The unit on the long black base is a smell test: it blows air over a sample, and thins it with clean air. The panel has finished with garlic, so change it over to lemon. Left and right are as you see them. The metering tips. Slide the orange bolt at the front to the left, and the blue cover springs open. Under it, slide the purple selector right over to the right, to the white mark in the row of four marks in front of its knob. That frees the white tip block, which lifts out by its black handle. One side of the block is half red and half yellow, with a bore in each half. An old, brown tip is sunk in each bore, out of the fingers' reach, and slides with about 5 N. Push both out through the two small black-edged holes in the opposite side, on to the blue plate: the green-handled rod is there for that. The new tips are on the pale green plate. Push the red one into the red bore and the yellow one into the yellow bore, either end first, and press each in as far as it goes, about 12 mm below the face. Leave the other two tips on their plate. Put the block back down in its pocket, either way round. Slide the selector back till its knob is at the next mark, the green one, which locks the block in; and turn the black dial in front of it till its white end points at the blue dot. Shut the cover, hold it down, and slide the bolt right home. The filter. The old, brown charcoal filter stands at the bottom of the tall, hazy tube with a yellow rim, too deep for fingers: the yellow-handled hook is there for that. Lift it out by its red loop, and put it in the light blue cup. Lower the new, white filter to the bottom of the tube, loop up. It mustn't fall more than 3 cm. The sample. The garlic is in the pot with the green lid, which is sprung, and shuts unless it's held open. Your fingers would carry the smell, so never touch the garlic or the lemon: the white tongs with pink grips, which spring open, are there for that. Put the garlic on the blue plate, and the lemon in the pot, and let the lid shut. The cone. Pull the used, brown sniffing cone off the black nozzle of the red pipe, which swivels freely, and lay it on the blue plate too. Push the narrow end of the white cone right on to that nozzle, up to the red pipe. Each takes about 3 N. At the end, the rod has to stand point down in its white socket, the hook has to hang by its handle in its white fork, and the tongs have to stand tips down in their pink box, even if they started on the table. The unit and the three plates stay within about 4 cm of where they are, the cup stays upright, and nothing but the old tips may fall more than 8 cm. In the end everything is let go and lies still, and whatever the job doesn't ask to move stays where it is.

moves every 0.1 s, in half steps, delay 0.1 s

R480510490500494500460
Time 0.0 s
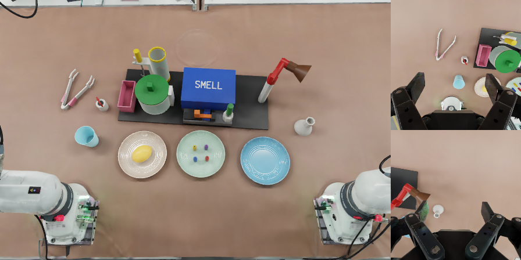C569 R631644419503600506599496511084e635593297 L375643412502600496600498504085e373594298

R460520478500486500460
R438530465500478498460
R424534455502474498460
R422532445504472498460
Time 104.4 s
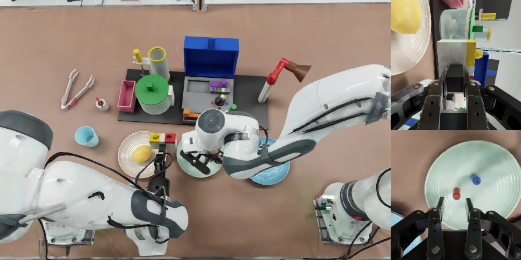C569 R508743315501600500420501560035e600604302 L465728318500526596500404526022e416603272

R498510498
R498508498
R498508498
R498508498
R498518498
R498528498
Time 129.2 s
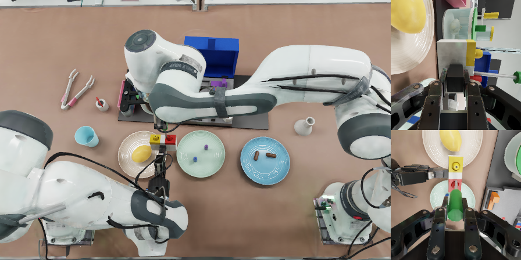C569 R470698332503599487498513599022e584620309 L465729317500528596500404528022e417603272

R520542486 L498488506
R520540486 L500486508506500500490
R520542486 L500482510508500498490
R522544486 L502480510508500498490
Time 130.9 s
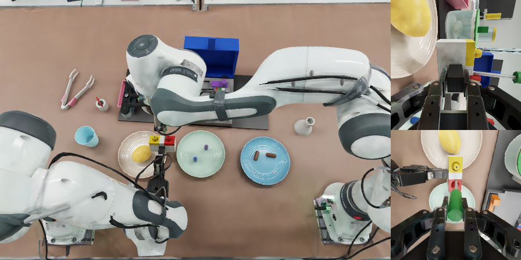C569 R470699332501599488498512599022e584619309 L464730318499527596501404527022e417603272

R522444508496500494490 L508484502
R520434510494498494490 L506498496
R516428512494498496490 L502514490494502500490
R512448506494496496490 L498532484488502504490
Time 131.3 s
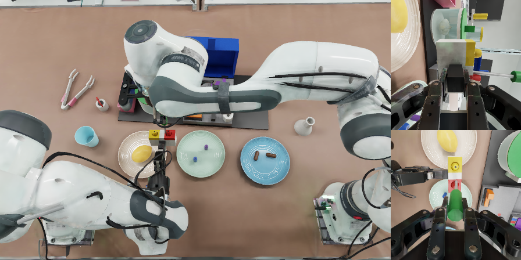C569 R471688335502599489500511599022e585619308 L466722320500521598497402521022e416602272

R508470498494496498490 L492544482488502506490
R506498490494494498490 L492548482486502506490
R506516486494494498490 L490548482486502506490
R508518486494494498490 L490548482486502506490
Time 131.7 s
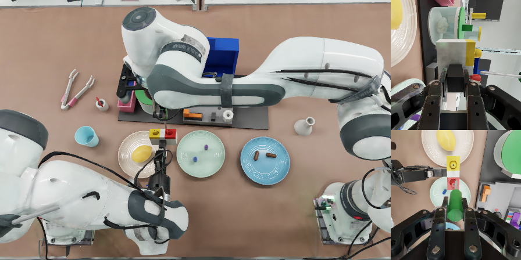C569 R471686336503599488501512599022e584619309 L466722320500520598497402520022e415602272

R510518486494494498490 L490548482486502506490
R510516486496494500490 L490548482486502506490
R512516484496494500490 L490548482488502506490
R512520484496494500490 L490546484488502506490
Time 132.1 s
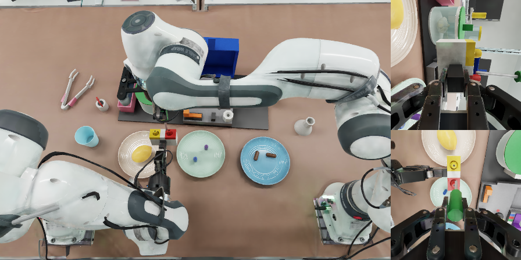C569 R472688335503599488500512599022e584620309 L466723320501522598497403522022e415602272

R514520484 L490540488490500506490
R514518486 L490536488492500506490
R516512488 L492534490492500506490
R516506490 L490534490492500506490
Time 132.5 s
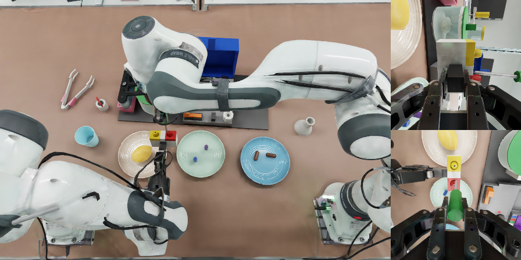C569 R471691334503599488500512599022e584620309 L466724319501523597497403523022e415602272

R516502490 L490534492492500506490
R516502492 L490534492492500506490
R516500492 L490534492492500506490
R516500492 L490534492492500506490
R516500492 L490534492492500506490
R516500492 L492528494494498506490
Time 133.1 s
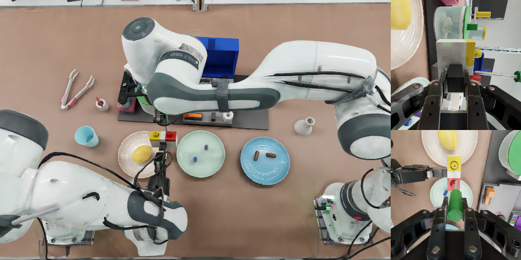C569 R471691334503599488500512599022e584620309 L466725319501525597498403525022e415602272

R518500492 L494520496
R516500492 L496512498
R516496492 L500508500
R516494490 L500504500
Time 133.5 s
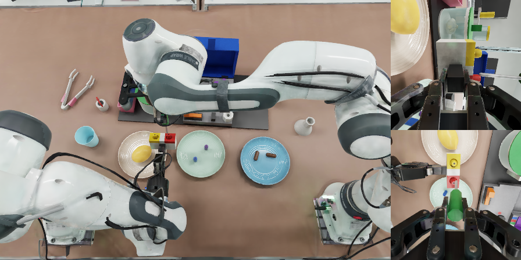C569 R472692334504599487499513599022e584620309 L465728318501526597500403526022e416602272

R514492490
R514492490
R514492490
R514492490
R514492490
R514492490
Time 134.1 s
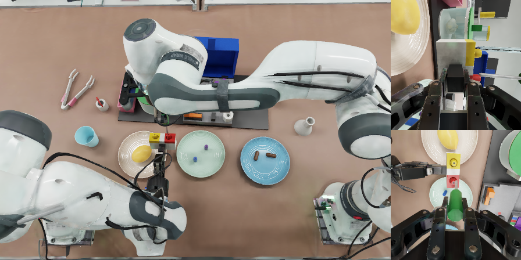C569 R472692334503599487499513599022e585619309 L465728318501526597500403526022e416602272

R512492490
R508496494
R502498496
L504502498
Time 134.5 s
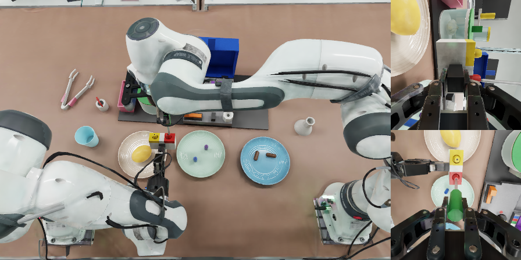C569 R474691333504599486498514599022e586617309 L465728318500526597500403526022e416603272

L502502498
hold
R496498502
R496498502
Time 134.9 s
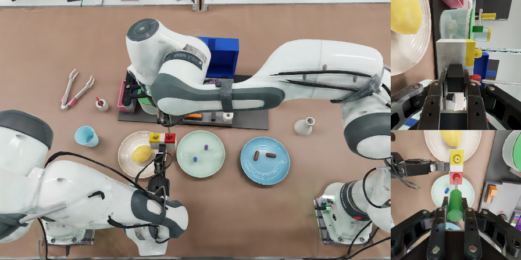C569 R474691333504599486498514599022e586617309 L465728318500526596500404526022e417603272

R496498502
R496498502
R496500500
R496504500
R496508498
R496512496
R498516496
R498518496
R498520496
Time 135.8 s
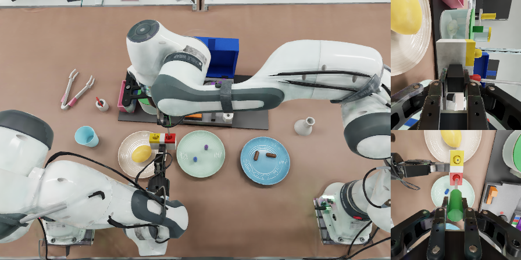C569 R473692333503599486498514599022e586617309 L465728318499527596500404527022e417603273

R500522494
R500520494 L502496500
R500518496 L504494500
R500512496 L504494500
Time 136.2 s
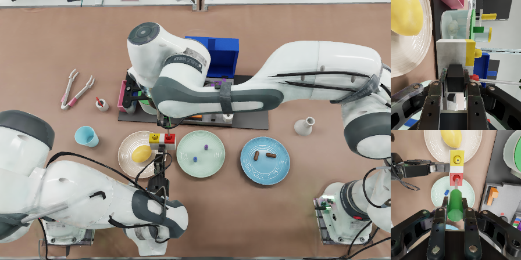C569 R473694332503599486498514599022e586617309 L465729318499527596501404527022e417603273

R500510496 L504494500
R500510498 L502494500
R500510498 L502494500
R500510498 L502494500
R500510498 L502494500
R500516496 L502494500
R500522494 L502494500
R500528492 L502494500
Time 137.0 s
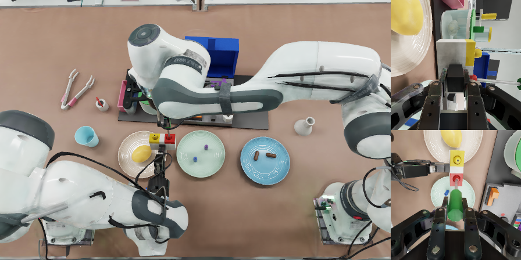C569 R473696332503599486497514599022e586617309 L465729318500527596500404527022e417603273

R500530492 L500494502
R502532492 L500496502
R502534490 L498496502
R502526492 L498496502
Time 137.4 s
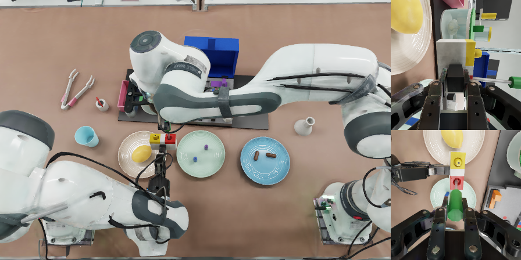C569 R473699331503599486497514599022e586617309 L465728318500527596500404527022e417603272

R502524494 L498496502
R502526494 L498494504
R504530492 L498492504
R504530492 L498492504
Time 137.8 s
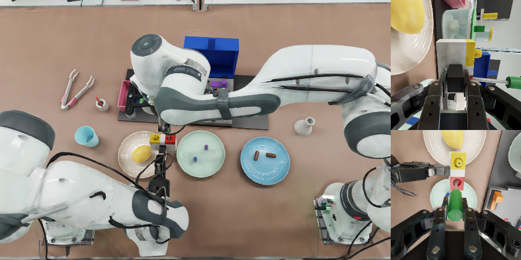C569 R473701330502599486497514599022e586617309 L465729317500527596500404527022e417603273

R504532492 L498490506
R504536490 L500486506
R504540490 L500484508
R504538490 L500482508
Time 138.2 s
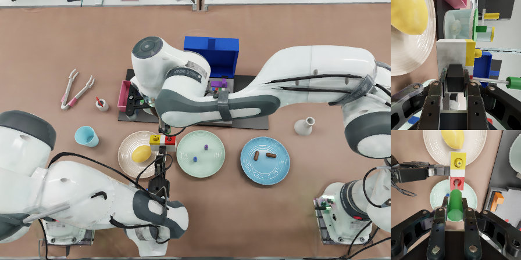C569 R473702330502599486497514599022e586617309 L465731317499529596501404529022e418603273

R504534492 L500480510506500498490
R506532492 L502478510506500496490
R506530492 L502476510506500496490
R506530492 L502476510506500496490
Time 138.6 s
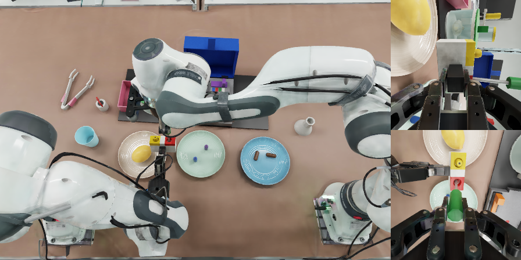C569 R473703330502599486497514599022e587617309 L465731317499529596501404529022e418604273

R506530492 L502474510508500496490
R506530494 L502474512508500496490
R506530494 L502474512508500496490
R506530494 L502474512508500496490
R504500502 L502474512508500496490
R504472510 L502474512508500496490
R504438520 L502476510506500496490
R504412526 L504482506
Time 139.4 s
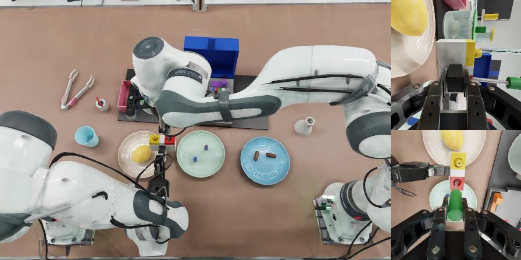C569 R473698331502599487497513599022e587617309 L465727319499524597500403524022e417603273

R504402528 L504496498
R498398528 L502512492494504500490
R494426518 L498524490492504502490
R492456508 L496528490492504502490
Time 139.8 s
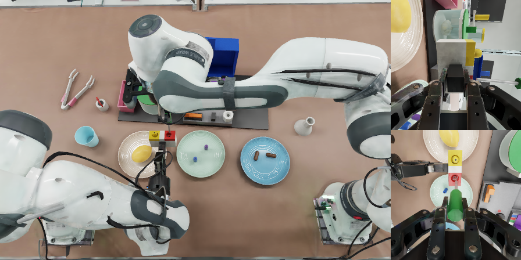C569 R474685335502599487498513599022e586617308 L465724320498522597498403522022e416602272

R468488500 L496530490492504502490
R448506496 L496530490492504502490
R444510498 L496530488492504502490
R438516507 L496530488492504502490
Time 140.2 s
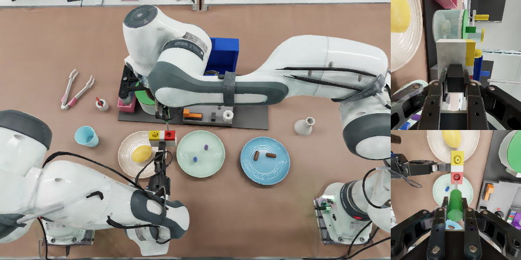C569 R471685332503599485497516599022e583621308 L465724320498522597498403522022e416602272

R442518515 L496530488492504502490
R448516520506504500490 L496530488492504502490
R452514520506504500490 L496530488490504502490
R464508520506506500490 L496530490490504502490
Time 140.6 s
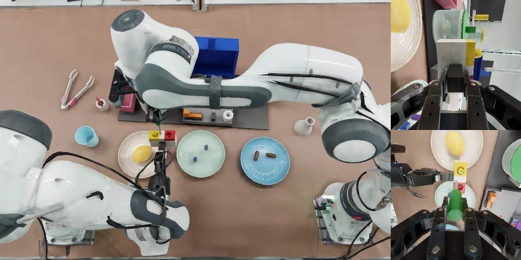C569 R465687332503599484496517599022e577627308 L465725319499523597498403523022e416602272

R474510518506506498490 L496528492492504502490
R480512516508506498490 L494524494494504502490
R484514516508506498490 L496522496494504502490
R486516512508506498490 L496522496494504502490
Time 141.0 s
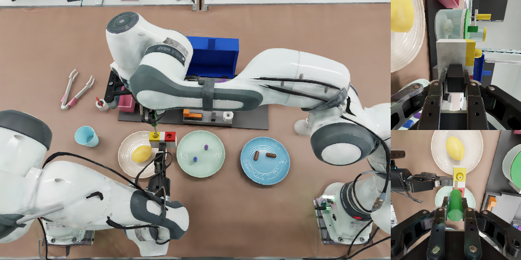C569 R463689332503598483496517598022e574631308 L465725319499524597499403524022e416602272

R484516512508506498490 L496522496494504502490
R484514514508506498490 L496522496494504502490
R486510516510506500490 L496522496494504502490
R486506518510506500490 L498518498
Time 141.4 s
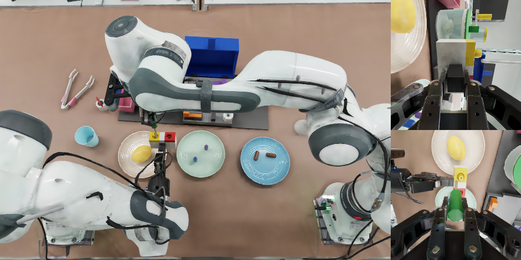C569 R462691331504598482496518598022e573632308 L465727318500525597499403525022e416602272

R488502520510506500490e486518494 L500512500
R488502518510506500490 L502506502
R488502518510506500490 L504504502
R486502518508506500490 L504502502
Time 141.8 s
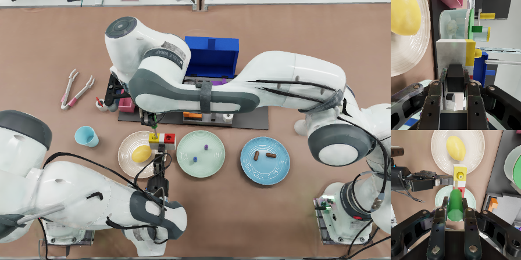C569 R462691331503598483496517598022e573632308 L464728318500526597500403526022e416602272

R486502518508506500490 L504502502
R486502518508506500490 L504502502
R488502516508506500490 L504502502
R488502516508506500490 L504502502
R488502514508506500490 L502502502
R490498514506506500490
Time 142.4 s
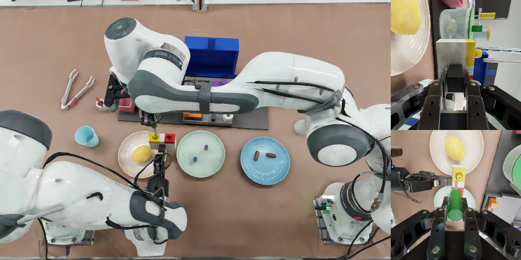C569 R462692332504599484496516599022e573633308 L465728318501526597500403526022e416602272

R490496514506506500490
R490494514506506500490
R490494514506506500490
R492494514506506500490
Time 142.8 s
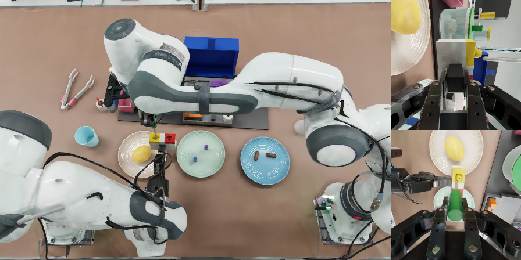C569 R461692332503599484496516599022e573633308 L465728318501526597500403526022e416602272

R494496514506506500490
R496496514506506500490
R496496514506506500490
R496496514506506500490
R496496514506506500490
R496496514506506500490
